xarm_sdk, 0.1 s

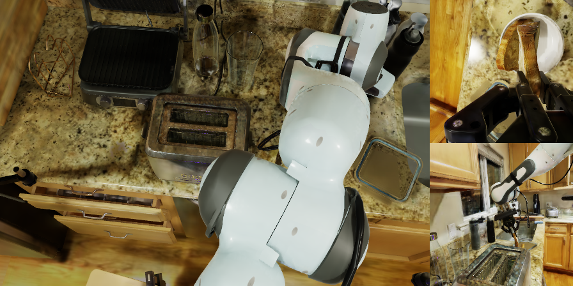R 597 -201 157, -29 -12 -95, 88 37 -31, 17. Camera 93 -14 1056, 40 11 -91, 26 -97 0
arm.set_servo_cartesian([596.9, -200.8, 157.0, -162.0, -0.2, 112.9])
arm.set_gripper_position(159)

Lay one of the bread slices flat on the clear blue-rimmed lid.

arm.set_servo_cartesian([604.2, -207.6, 161.9, -161.6, 0.4, 114.7])
arm.set_gripper_position(5)
